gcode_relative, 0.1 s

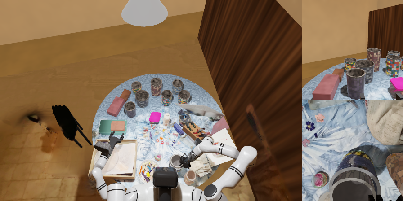R 227 -139 164, -12 32 -94, -75 -65 -12, 7. L 423 317 235, 92 -27 -28, -28 -96 1, 62. Camera -96 50 1432, 56 2 -83, 2 -100 -1

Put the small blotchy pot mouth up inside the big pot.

T1 G91 G1 X1.8 Y-2.0 Z-0.6 A0.2 B-0.3 C3.9 S0.0
